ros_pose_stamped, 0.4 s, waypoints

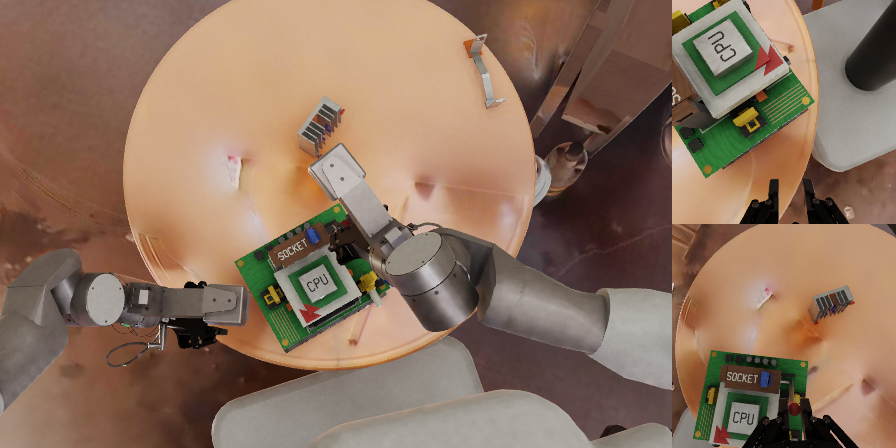R 352 -58 214, 50 20 -84, 33 -94 -2, 11. L 301 141 99, -18 -46 -87, -93 36 0, 21. Camera 113 32 1304, 22 -7 -97, -30 -95 0
right_pose: {position: {x: 0.3523, y: -0.0581, z: 0.2145}, orientation: {x: -0.946, y: -0.160, z: -0.274, w: 0.057}}
right_gripper: {position: 0.0112}
left_pose: {position: {x: 0.3008, y: 0.1408, z: 0.0993}, orientation: {x: 0.547, y: -0.797, z: 0.146, w: 0.211}}
left_gripper: {position: 0.0214}

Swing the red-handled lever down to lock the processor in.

right_pose: {position: {x: 0.2788, y: -0.0705, z: 0.1637}, orientation: {x: -0.958, y: -0.146, z: -0.248, w: 0.021}}
right_gripper: {position: 0.0000}
left_pose: {position: {x: 0.3007, y: 0.1411, z: 0.0997}, orientation: {x: 0.544, y: -0.800, z: 0.141, w: 0.212}}
left_gripper: {position: 0.0217}
